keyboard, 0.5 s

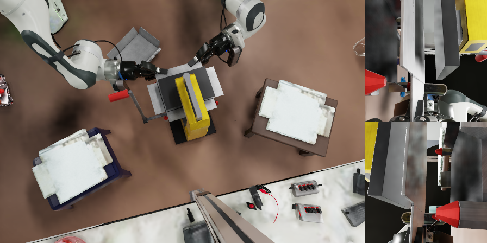R -72 876 385, 100 -4 -5, 4 100 -5, 3. L 34 877 420, -81 -1 -59, -2 -100 4, 3. Camera 1078, 0 98 21, 100 0 0

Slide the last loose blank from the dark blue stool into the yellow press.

R> x3 L> w1 x3
